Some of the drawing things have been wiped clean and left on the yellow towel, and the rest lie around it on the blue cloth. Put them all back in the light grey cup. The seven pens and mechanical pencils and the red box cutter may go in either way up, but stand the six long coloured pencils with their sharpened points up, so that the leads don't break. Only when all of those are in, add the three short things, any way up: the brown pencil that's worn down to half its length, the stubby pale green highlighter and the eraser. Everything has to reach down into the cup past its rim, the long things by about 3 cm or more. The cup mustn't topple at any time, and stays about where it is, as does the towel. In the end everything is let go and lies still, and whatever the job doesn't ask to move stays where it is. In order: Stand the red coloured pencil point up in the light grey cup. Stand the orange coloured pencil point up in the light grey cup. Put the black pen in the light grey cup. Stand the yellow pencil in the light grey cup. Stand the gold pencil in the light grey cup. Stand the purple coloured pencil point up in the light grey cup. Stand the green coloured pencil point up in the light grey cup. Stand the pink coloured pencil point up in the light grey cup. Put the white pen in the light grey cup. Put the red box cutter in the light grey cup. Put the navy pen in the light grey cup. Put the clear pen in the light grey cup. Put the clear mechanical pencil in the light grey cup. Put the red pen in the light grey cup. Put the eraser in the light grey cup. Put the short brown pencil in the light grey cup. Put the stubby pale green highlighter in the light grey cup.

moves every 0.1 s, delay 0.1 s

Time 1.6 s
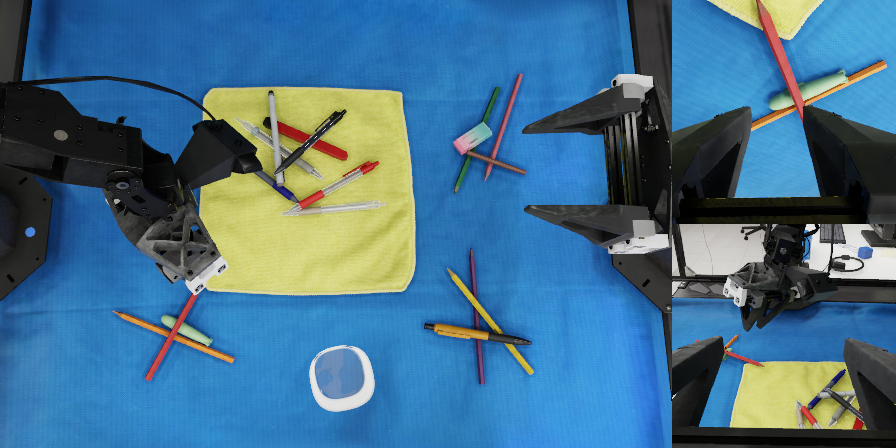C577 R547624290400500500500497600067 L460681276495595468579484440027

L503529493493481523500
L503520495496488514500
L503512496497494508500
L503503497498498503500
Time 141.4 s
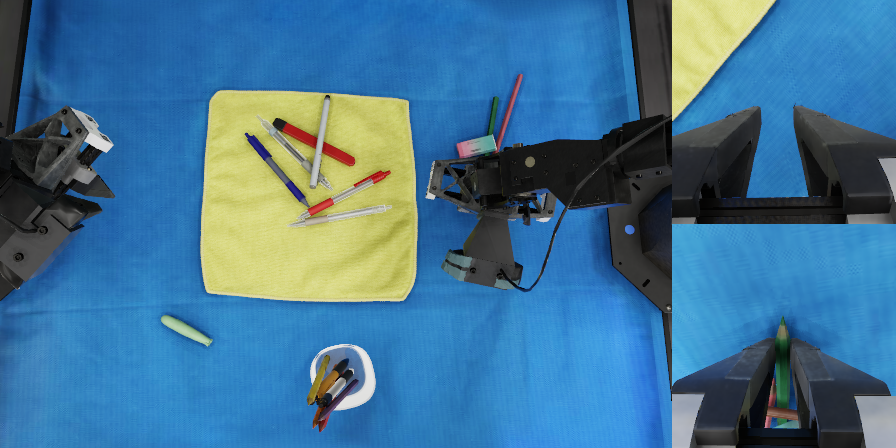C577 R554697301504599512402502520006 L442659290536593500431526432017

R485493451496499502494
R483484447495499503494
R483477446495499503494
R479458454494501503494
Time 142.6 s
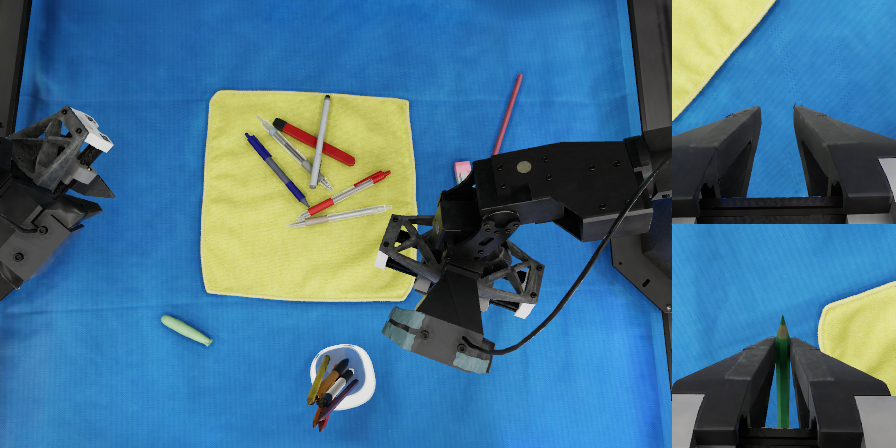C577 R531657263493593463407508536006 L442659290536593500431526432017

R462434467470508515494
R462437469468508518494
R462440469467509520494
R464447472466510522494
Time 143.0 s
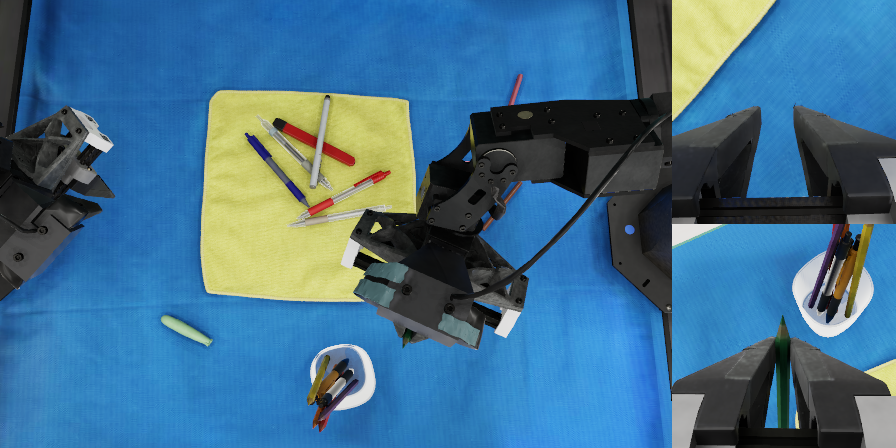C577 R519639253474571435410506543006 L442659290536593500431526432017

R467453474465511523494
R474469478471509519494
R478482481476508515494
R486495486485505508494
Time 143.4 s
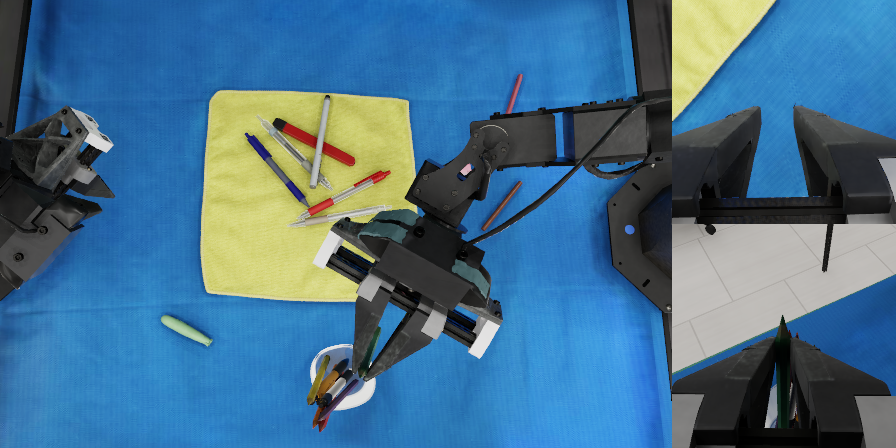C577 R509630246453538420414500551006 L442659290536593500431526432017

R492503489492503503494
R498500491496500501494
R501496491
R501494492
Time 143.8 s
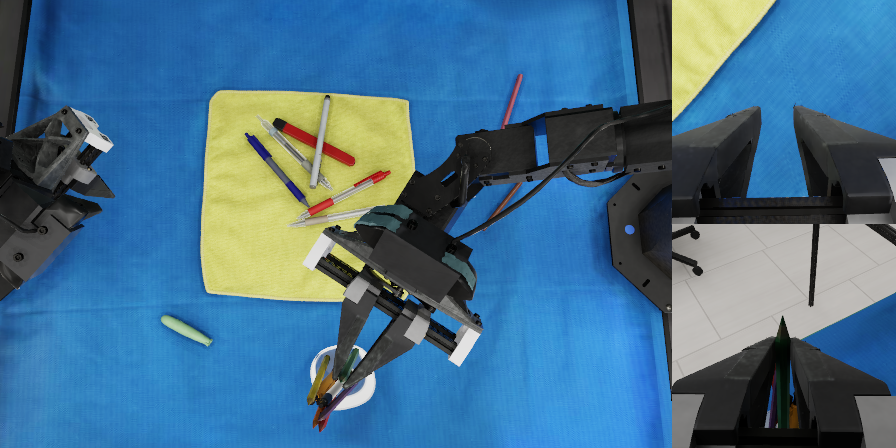C577 R506632245449532420416502554006 L442659290536593500431526432017

R502493492
R502493493
R502494494
R501494496
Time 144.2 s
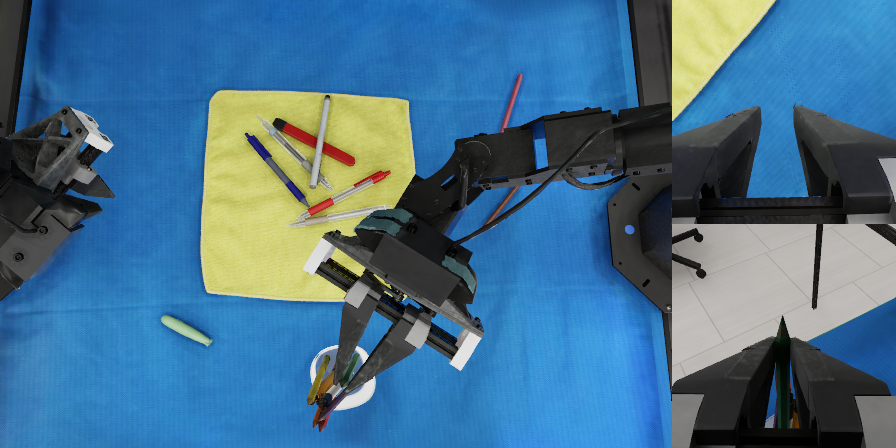C577 R507632244450531419415502553006 L442659290536593500431526432017

R500495499
R500496500
R499496501
R499497500
R500497500
R500498501
R500498501
R500498500
R500498500
hold
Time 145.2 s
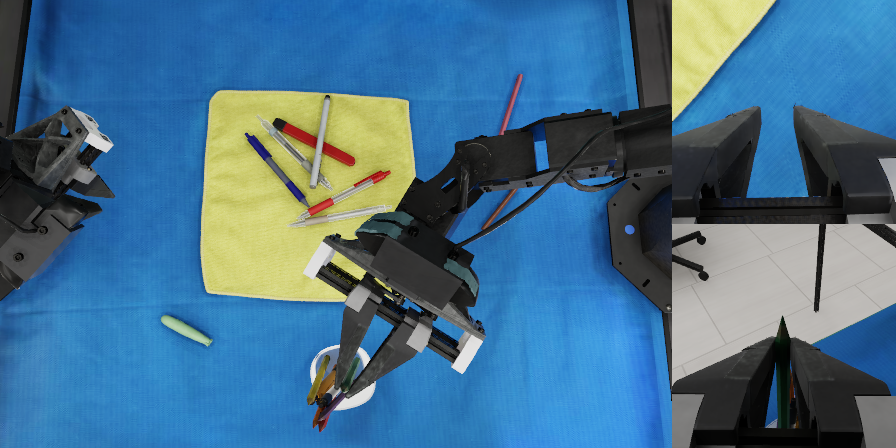C577 R507631244450531419415502553006 L442659290536593500431526432017

hold
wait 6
R499504499
R498507499
R498519499
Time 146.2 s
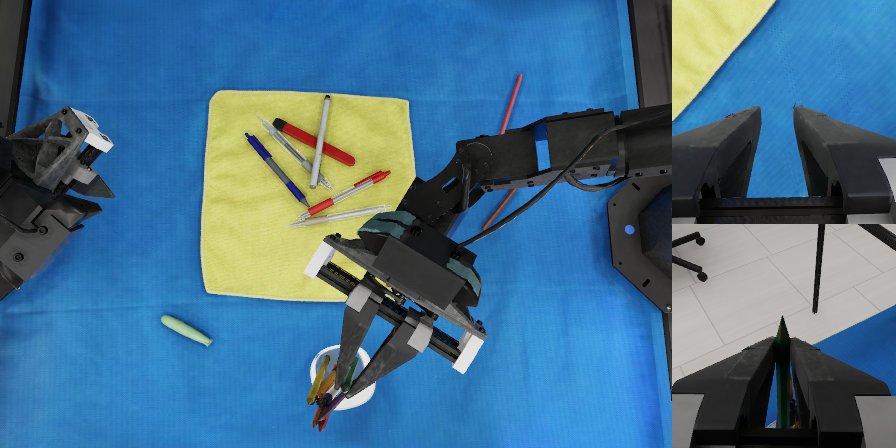C577 R506631244450530419415500553006 L442659290536593500431526432017

R499531498
R500543498500501496494
R501545497500501496494
R501546497500500496494
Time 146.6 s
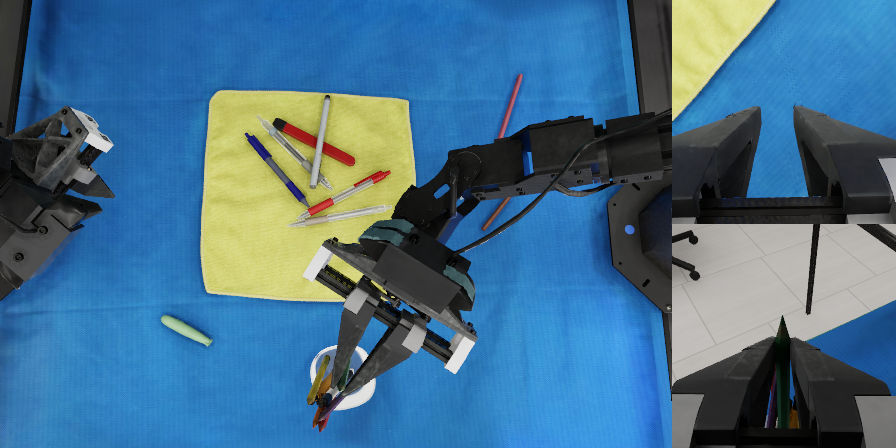C577 R506639243449530419415498553006 L442659290536593500431526432017

R501546498499500495494
R502542499499500495494
R503538499499500496494
R503529499499500496494
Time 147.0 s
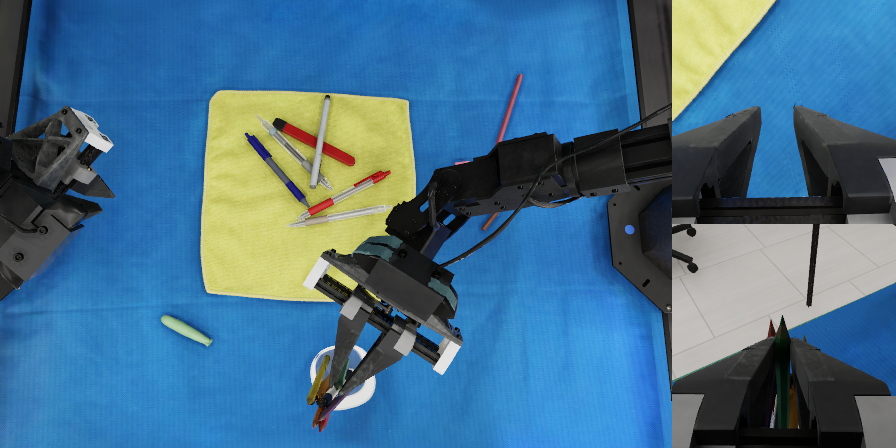C577 R505650243449530419415499553006 L442659290536593500431526432017

R504524499500500496494
R504517499500500496494
R504515499500500496494
R504513499500499497494
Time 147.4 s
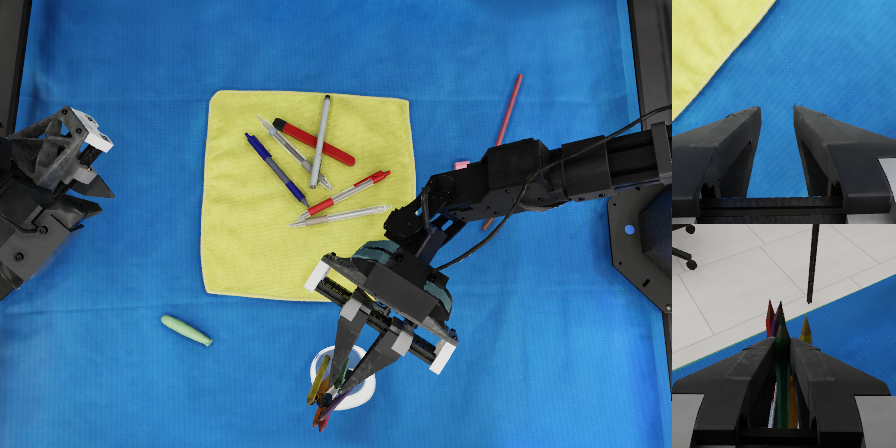C577 R505653243449530420416499554006 L442659290536593500431526432017

R504513499500499497494
R504512499500499497494
R504512499500500496494
R503508499
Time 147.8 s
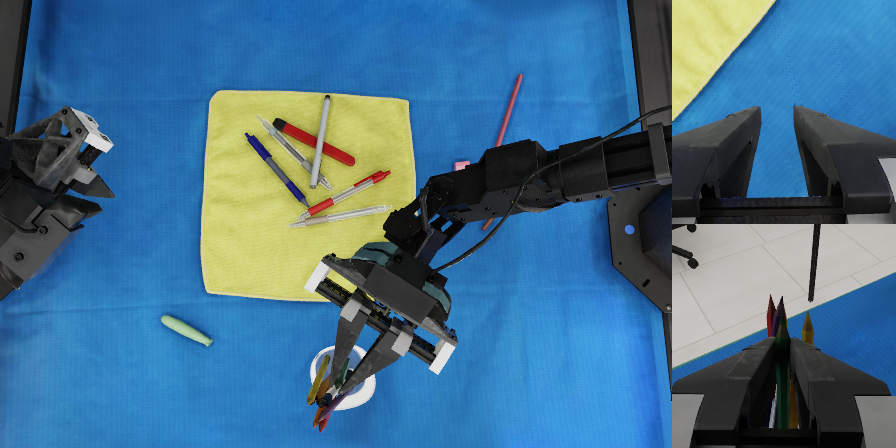C577 R506655243449531419415500553006 L442659290536593500431526432017

R502505499
R501504499
hold
hold
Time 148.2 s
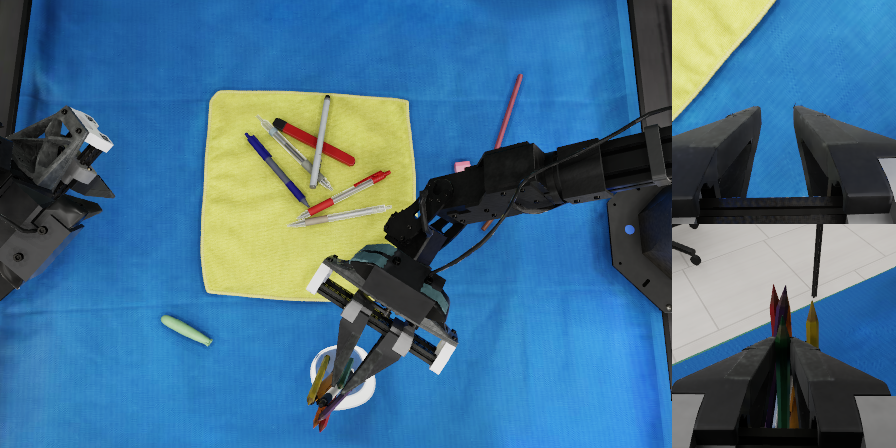C577 R506656243450532419415501553006 L442659290536593500431526432017

hold
hold
hold
R500500500499500500514
R500499500499500500511
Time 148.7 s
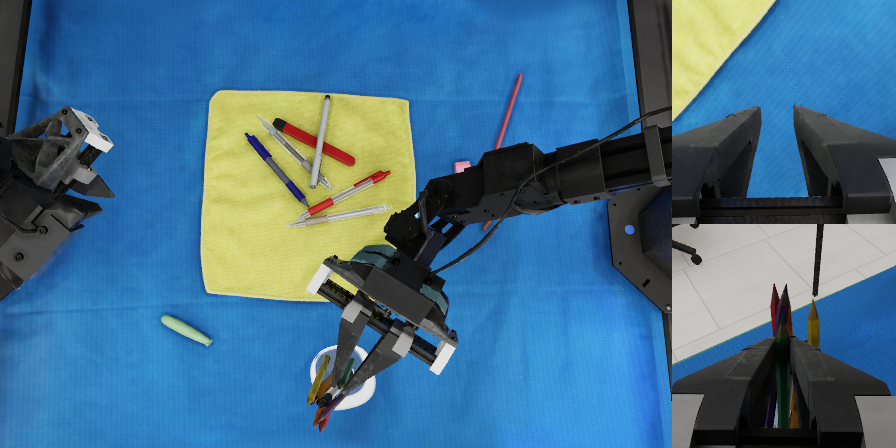C577 R506656243450532419415502553008 L442659290536593500431526432017

R500499500500500500508
hold
hold
hold
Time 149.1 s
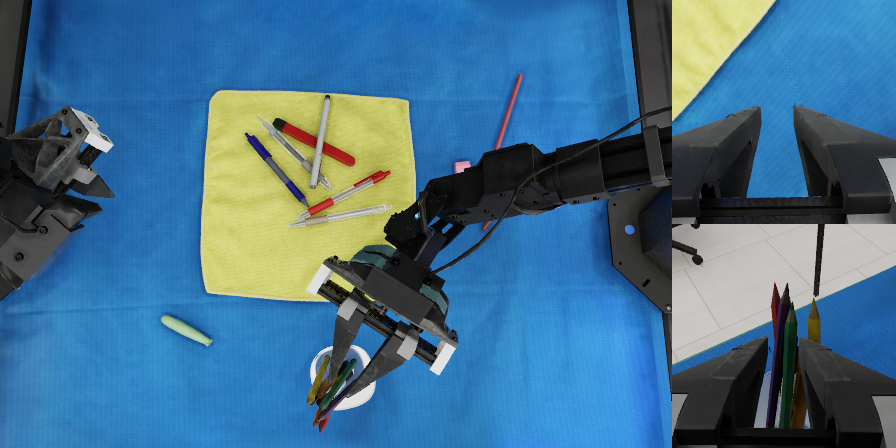C577 R506656243450532419415502553016 L442659290536593500431526432017

R503495506
R507491511
R519488528505496496500
R527485543511492492500
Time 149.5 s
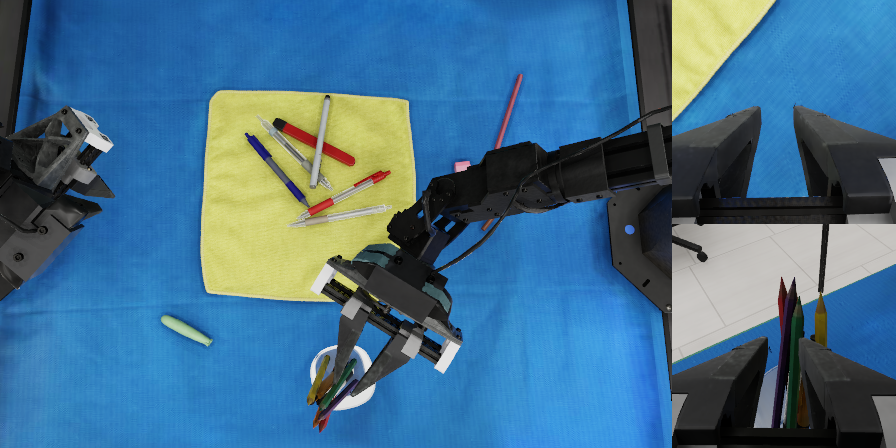C577 R510655245454535418414504551016 L442659290536593500431526432017

R533492553518488487508
R534498554524486484508
R534503553527486484505
R535507553528487484500
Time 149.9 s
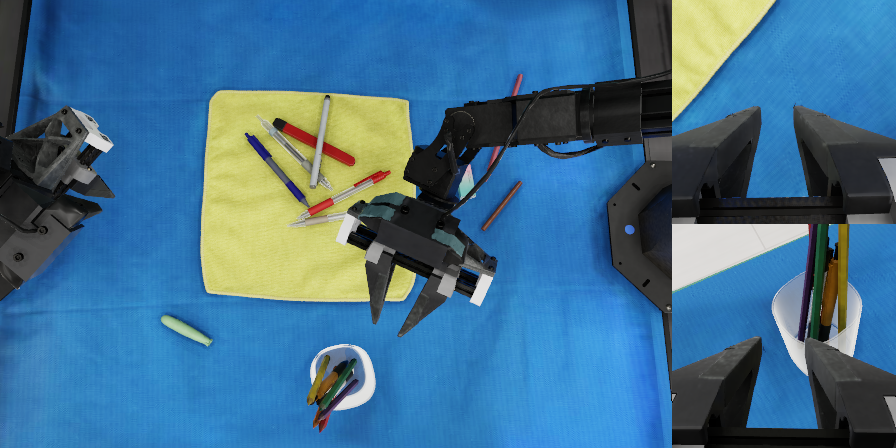C577 R522656262476561424409513539024 L442659290536593500431526432017

R534511554529490485500
R534513555530492486500
R533516555531493487500
R533518554531494488500
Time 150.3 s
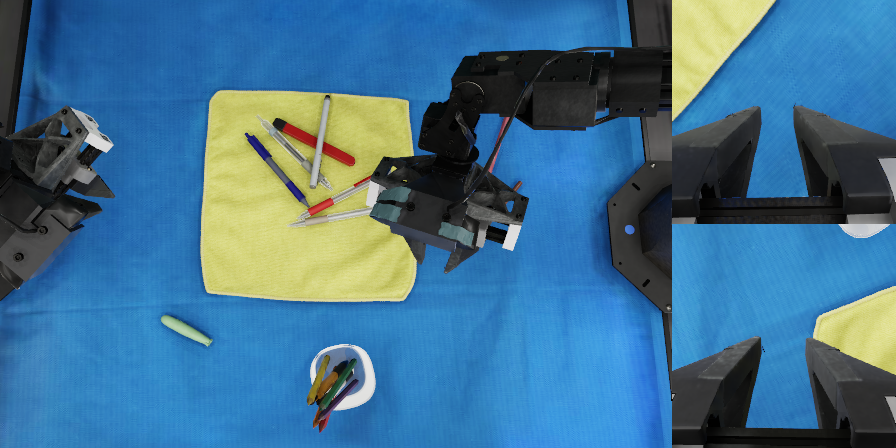C577 R535662279500585448408520533024 L442659290536593500431526432017

R532520554532495490500
R533524552533495491500
R532527550534495493500
R531528547535495494500
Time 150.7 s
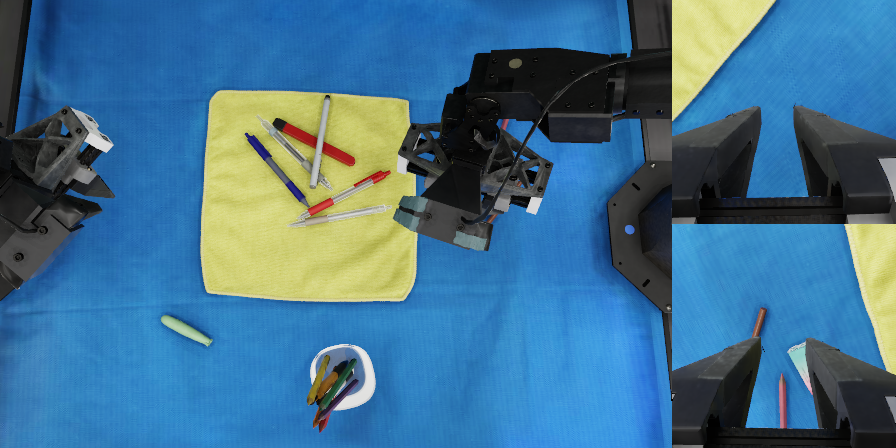C577 R547671297514598485409519536024 L442659290536593500431526432017

R529529543536494497500
R526530541537494498500
R520528534530494500500
R516527528524493501500
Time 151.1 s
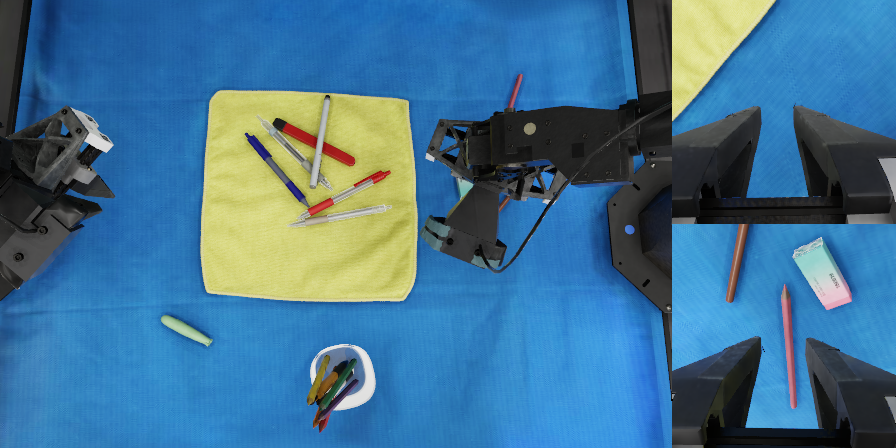C577 R556681310517595526408506539024 L442659290536593500431526432017

R511522520514495501500
R507518513507496500500
R503510507503497499500
R503506505
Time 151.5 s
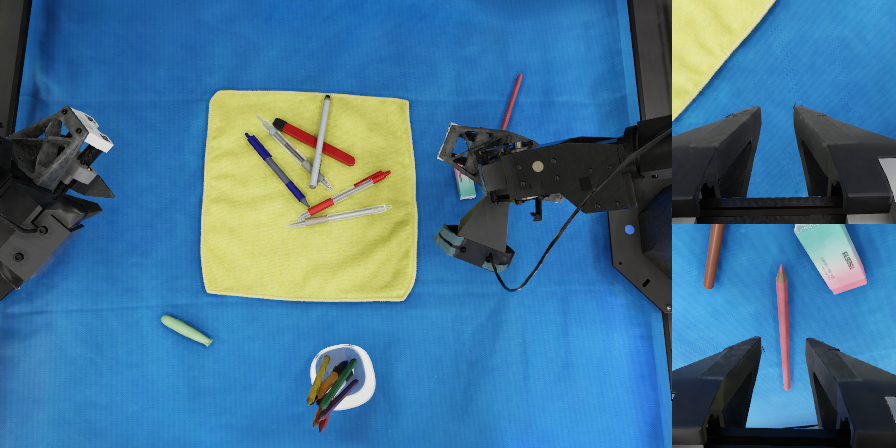C577 R559687315514592537406500535024 L442659290536593500431526432017

R501503504
R501502503
R501502502
R501502503
R501502502
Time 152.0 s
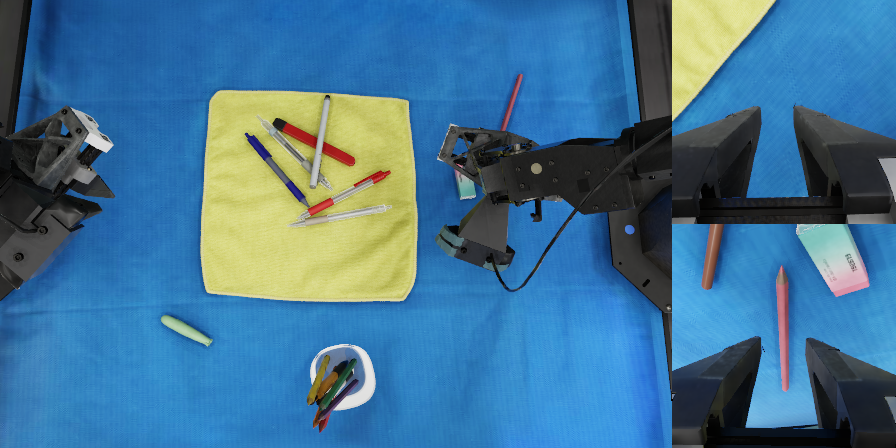C577 R559688315515591538406501535024 L442659290536593500431526432017

R501502501
hold
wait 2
R502505504
R504510508
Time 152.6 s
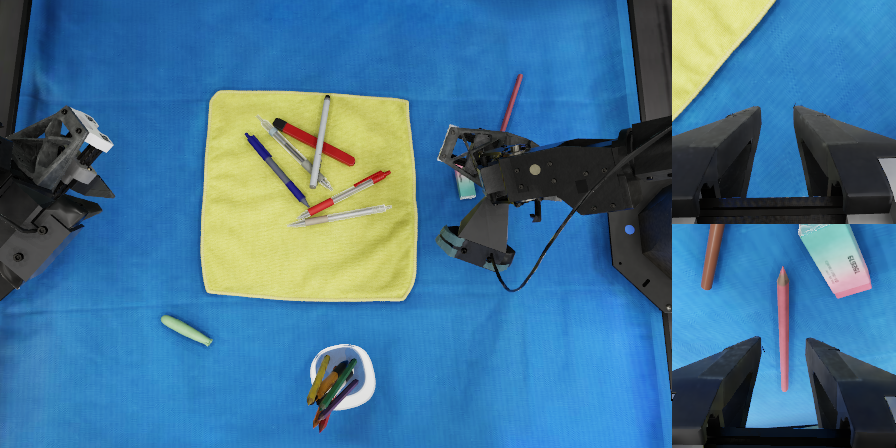C577 R559688316515591538406501534024 L442659290536593500431526432017

R505515511
R505518512
R504517510
R503515507
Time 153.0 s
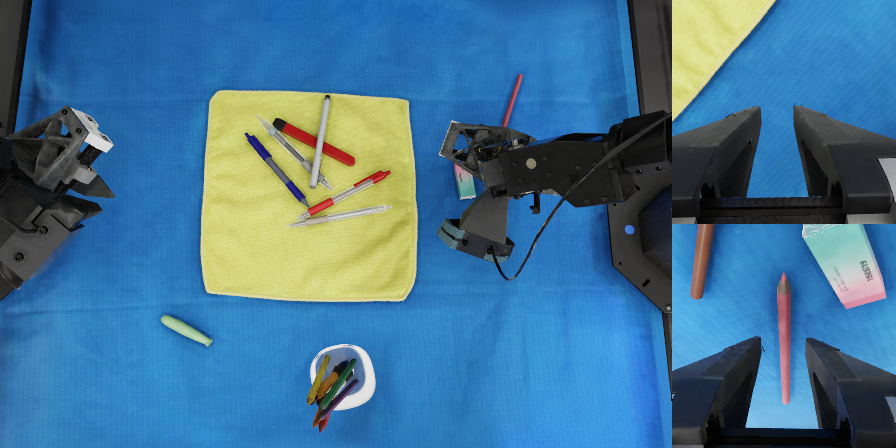C577 R561694320515591538406501535024 L442659290536593500431526432017

R502511504
R501508502
R500504501
hold
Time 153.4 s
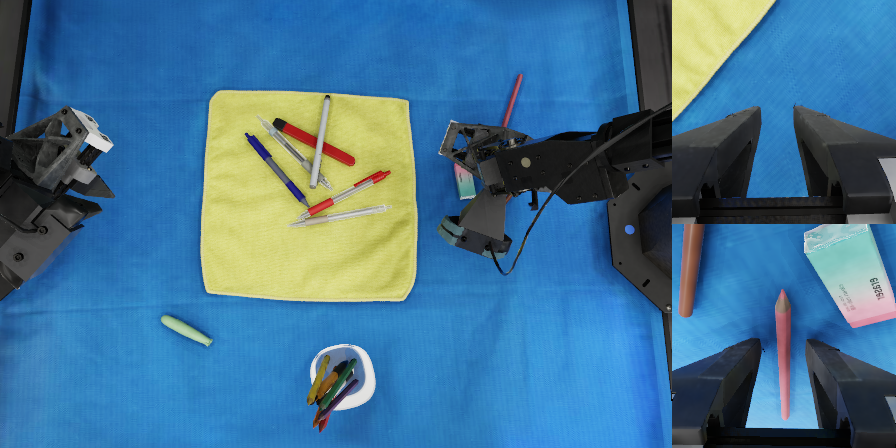C577 R561697321515591539406501534024 L442659290536593500431526432017

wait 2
R500501500
R500500500
R500500500500500500476
R500501500500500500476
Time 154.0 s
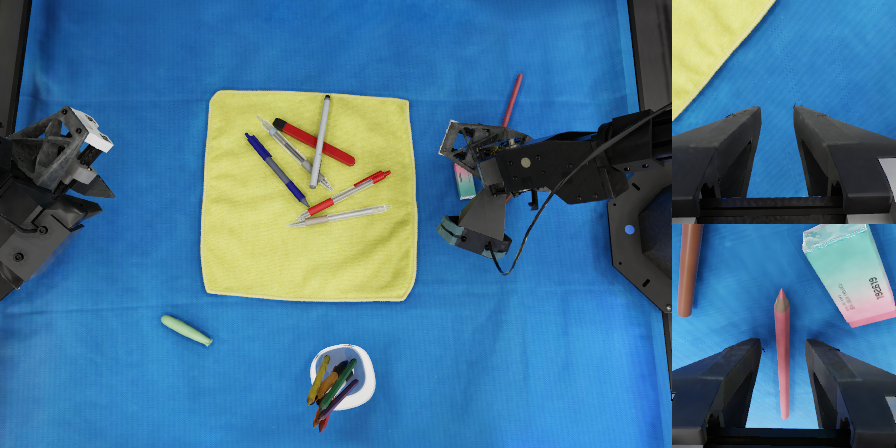C577 R561697321515591539406501534012 L442659290536593500431526432017

R500500500500500500488
R500500499500500500495
R500501499499500500495
R500500500500500500495
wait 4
R500495499
R499489498
R495473493499500501495
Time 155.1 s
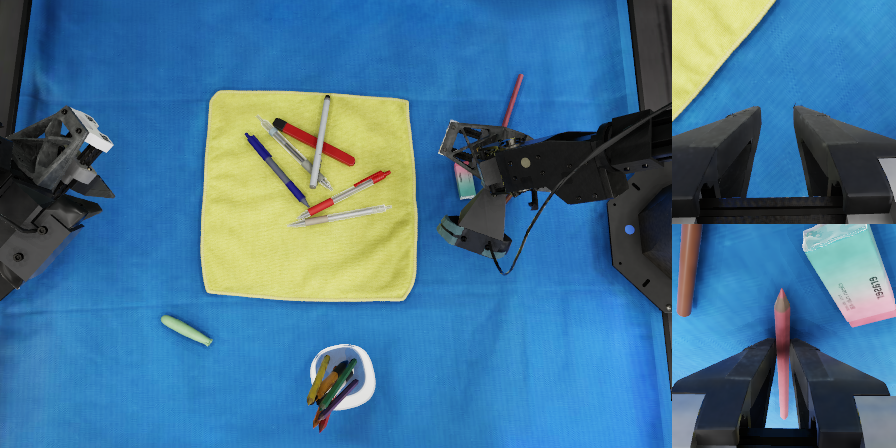C577 R562696321516591539406502535006 L442659290536593500431526432017

R487459487
R477447476494502506495
R470442465488504509495
R466442459483506512495
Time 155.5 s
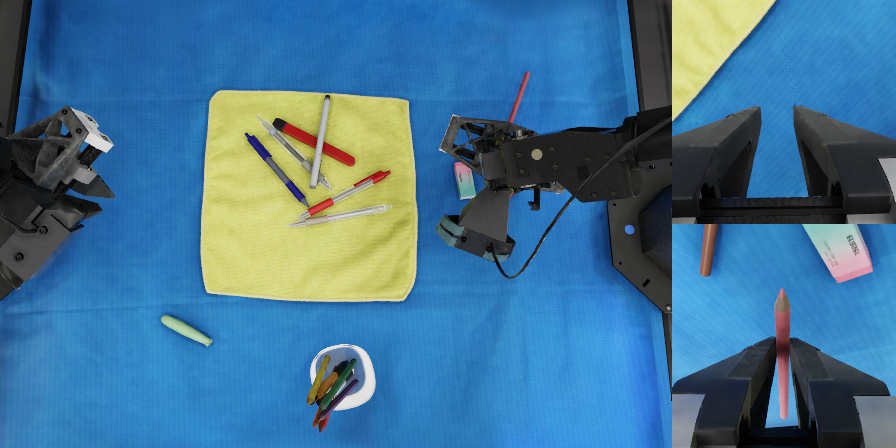C577 R557682314515594532408501539006 L442659290536593500431526432017

R464443454481506513495
R462446451480505514495
R460448449479503514495
R460450447479502515495
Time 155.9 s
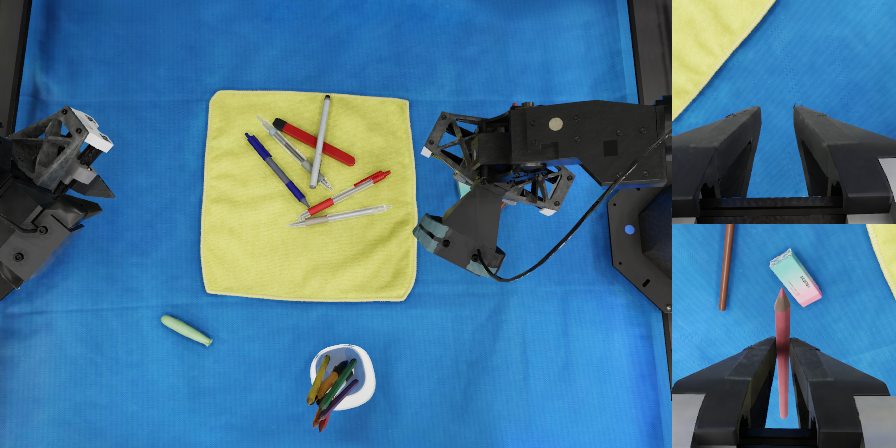C577 R546666299504600509412500547006 L442659290536593500431526432017

R459450446479502515495
R459451445478501516495
R458452444477501517495
R458456443476501517495
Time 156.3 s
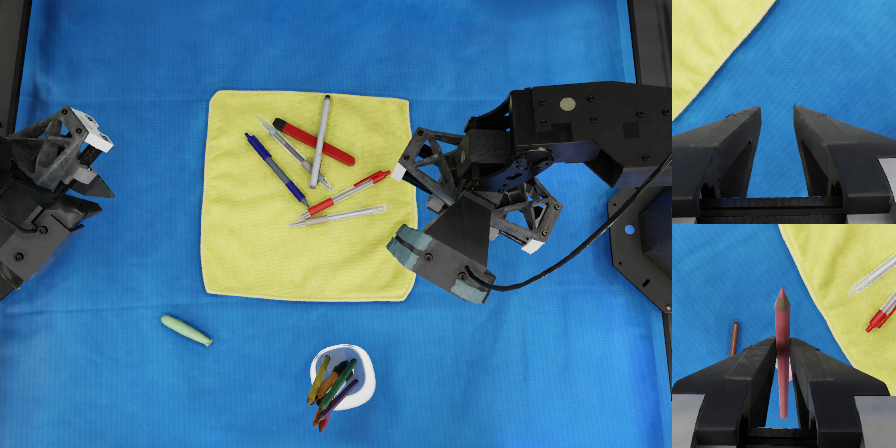C577 R533652282488598484413498550006 L442659290536593500431526432017

R458458443475500517495
R458461442473499518495
R458462442472499520495
R459466444470498522495
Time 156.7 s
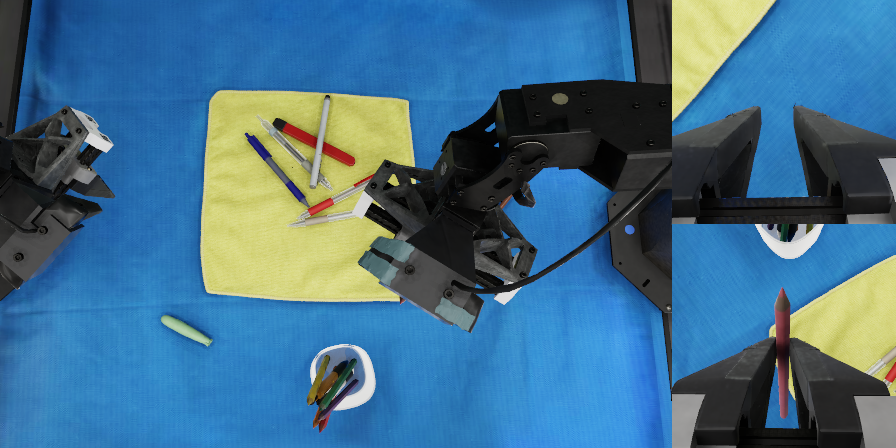C577 R520642264471585456415497552006 L442659290536593500431526432017

R461469445469498523495
R467483453475499518495
R473494460482500512495
R484502471490499506495
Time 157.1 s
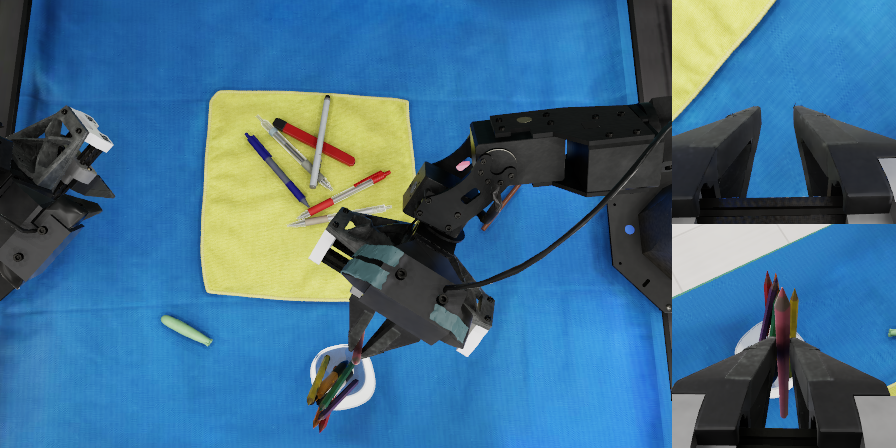C577 R508637249456561434415494552006 L442659290536593500431526432017

R492504481494499504495
R497501490497500502495
R499496494
R500493495
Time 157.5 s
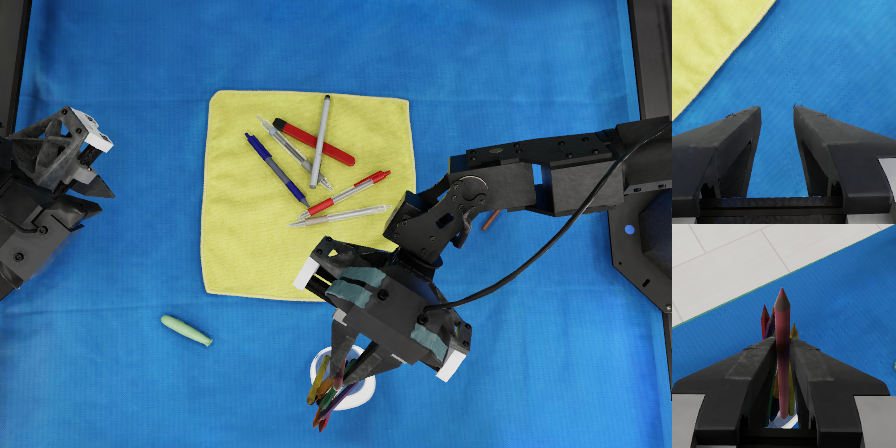C577 R506640246455558432415495552006 L442659290536593500431526432017

R500492494
R500492494
R500492494
R500493495
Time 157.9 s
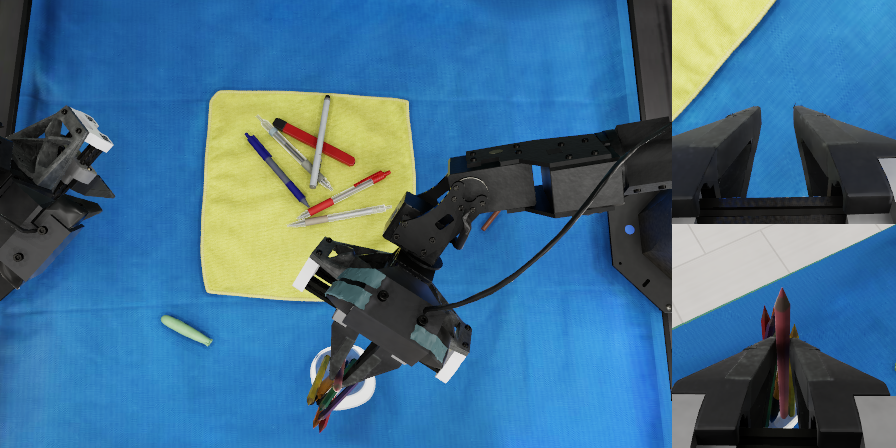C577 R506640245455558432415495552006 L442659290536593500431526432017

R500494498
R499494499
R499495500
R499495500
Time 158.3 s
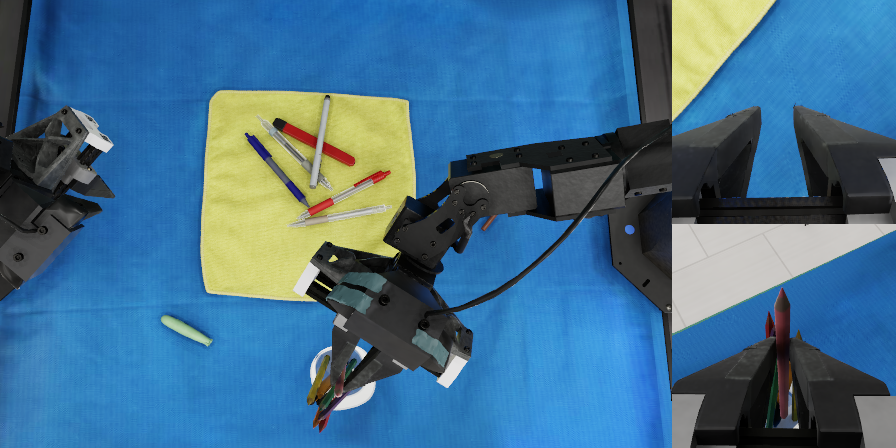C577 R506640244455557431415495552006 L442659290536593500431526432017

R500496500
R500497501
R500497500
R500498500
hold
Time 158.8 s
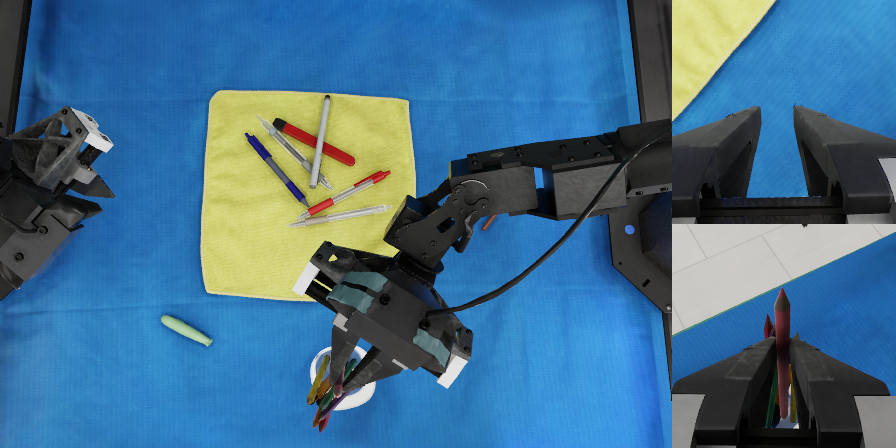C577 R506639244455557431415495552006 L442659290536593500431526432017

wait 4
R499503499
R498507499
R498520499
R499532499
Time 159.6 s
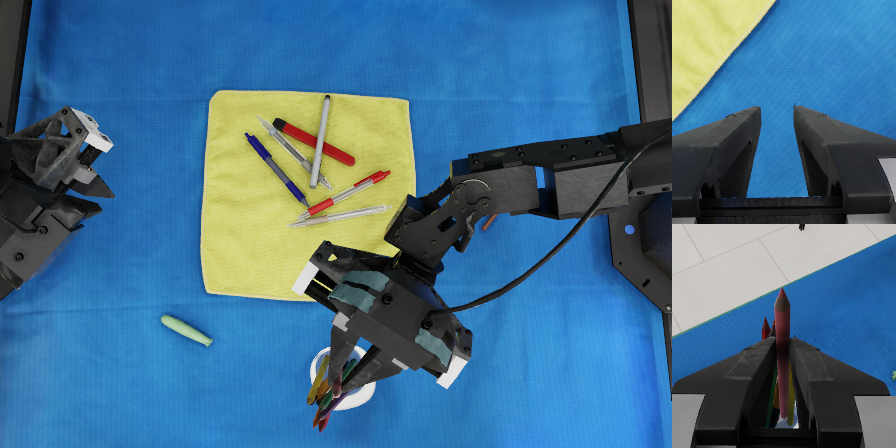C577 R505638244453555431415492552006 L442659290536593500431526432017

R499543499
R499547500501500497495
R500548500501500496495
R501547500500500496495
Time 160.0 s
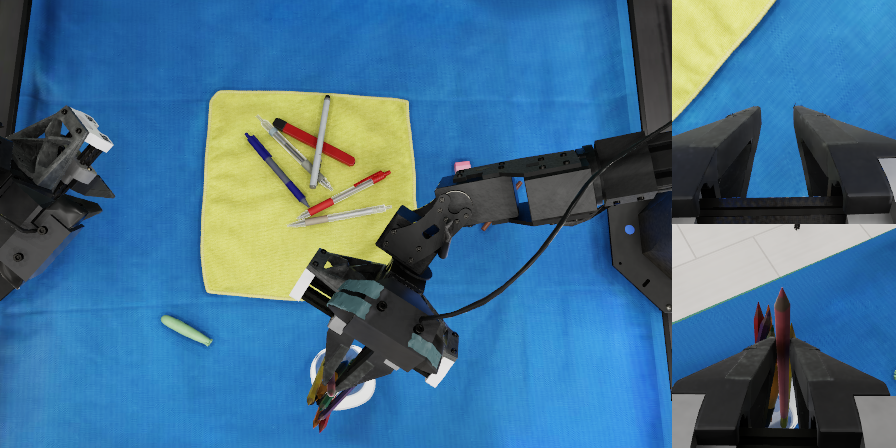C577 R504649244453555432415491551006 L442659290536593500431526432017

R503544500500500496495
R503540500500500496495
R503531500500501496495
R504525500500500496495
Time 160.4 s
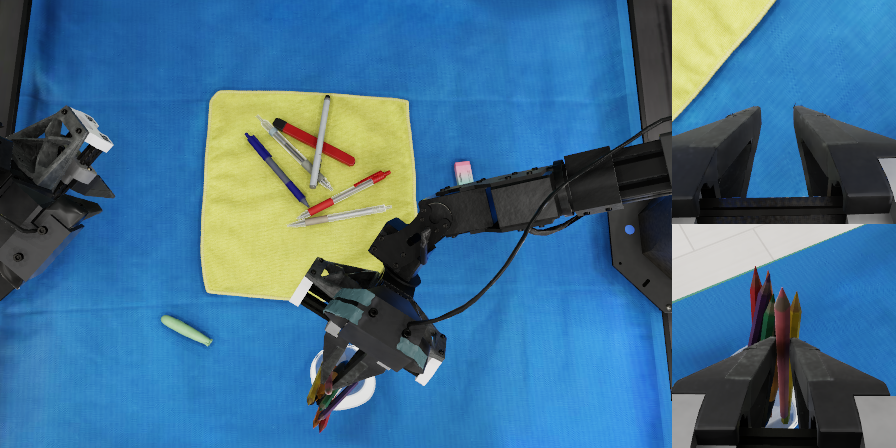C577 R503659244453556432415491552006 L442659290536593500431526432017

R505519500500500497495
R505516500500500497495
R505514500500500496495
R505513500500500496495
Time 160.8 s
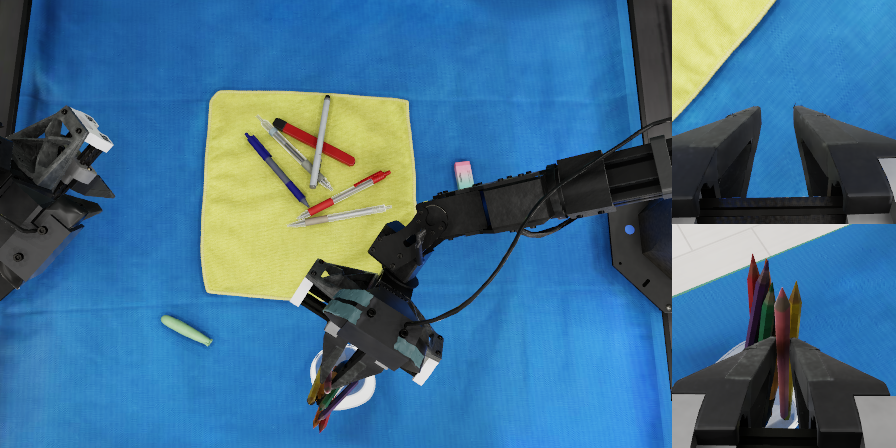C577 R503660244452555432415491552006 L442659290536593500431526432017

R505514500501499496495
R505514500501499497495
R505510500
R503506500
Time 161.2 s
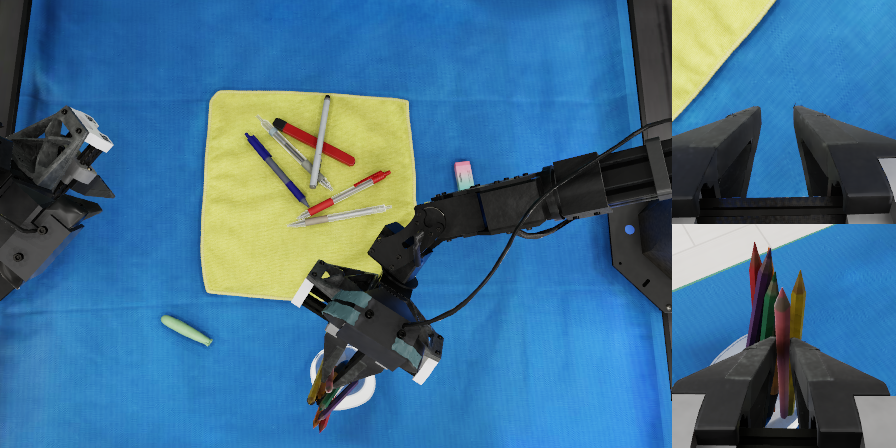C577 R504663244454557432415493552006 L442659290536593500431526432017

R501503500
R501502500
hold
hold
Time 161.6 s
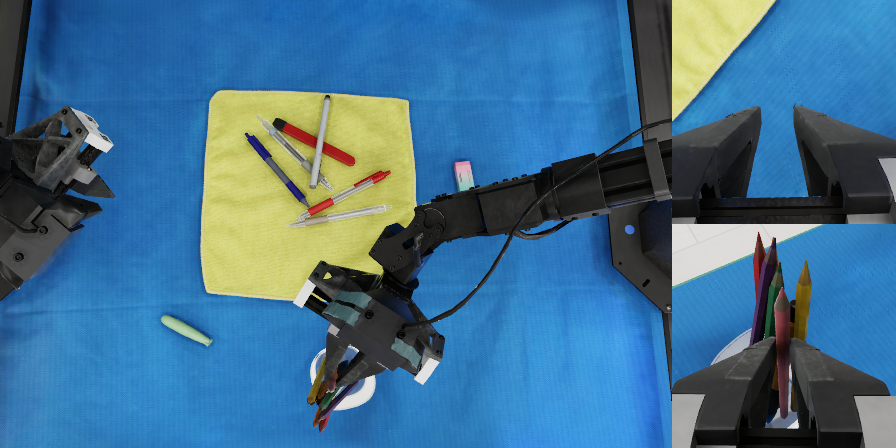C577 R504664244454557432415493552006 L442659290536593500431526432017

hold
hold
R500499500500500500514
R500499500500500500511
R500499500500500500508
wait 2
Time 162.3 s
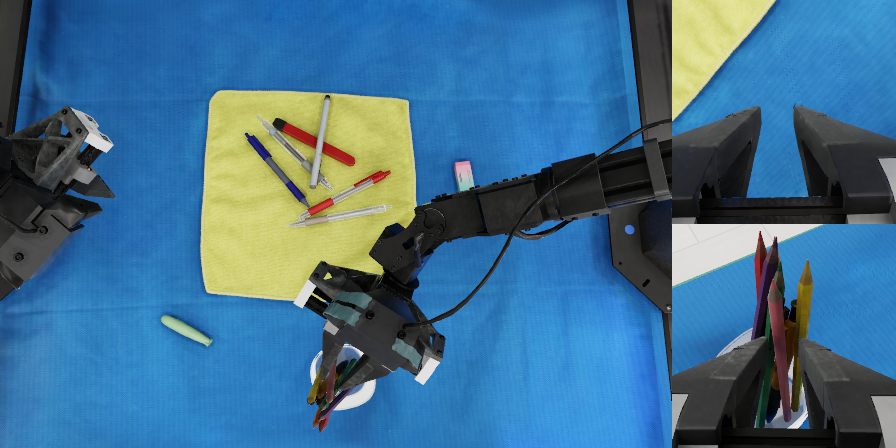C577 R504664244454557432415493551016 L442659290536593500431526432017

hold
R502495507
R504490513
R507486534495508489500
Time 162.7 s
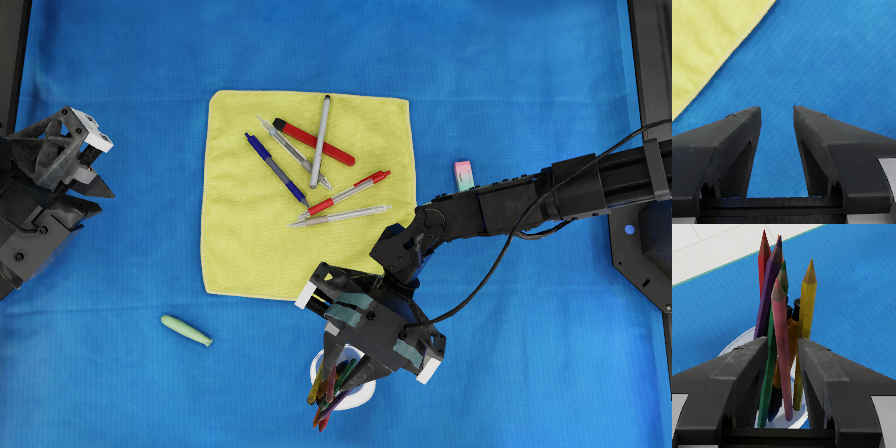C577 R506664244456558431414493550016 L442659290536593500431526432017

R507483555491517478500
R504488568488525467512
R500491570488529463512
R497497568490532462507
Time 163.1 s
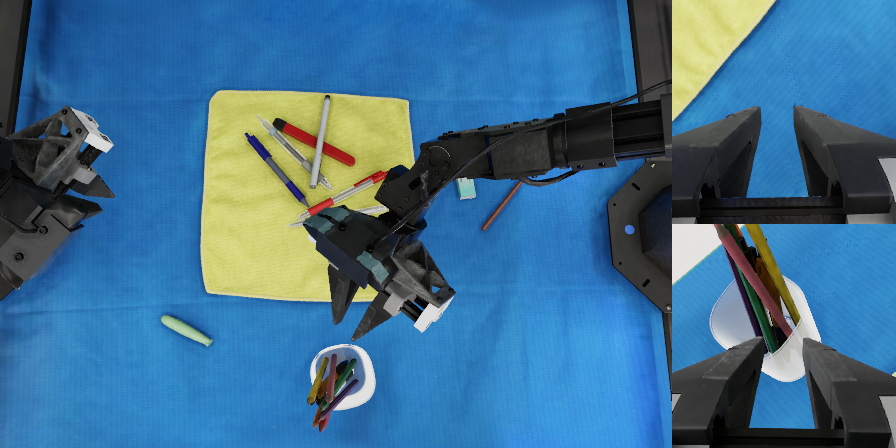C577 R508661263461564434436532569027 L442659290536593500431526432017

R496503568492532462500
R494510568494534463500
R493513569496535464500
R492515568498537466500
